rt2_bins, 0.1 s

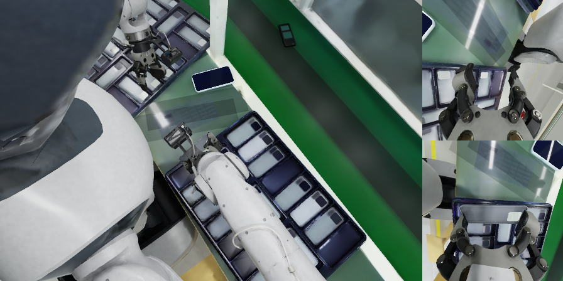R 236 -25 139, 5 53 -84, 98 13 13, 111. L 234 266 131, -19 -53 -83, -80 -40 44, 70. Camera 157 -210 889, 16 25 -96, 83 -56 0

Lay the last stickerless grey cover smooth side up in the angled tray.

0 133 130 131 139 126 129 1 135 121 132 117 133 134 107
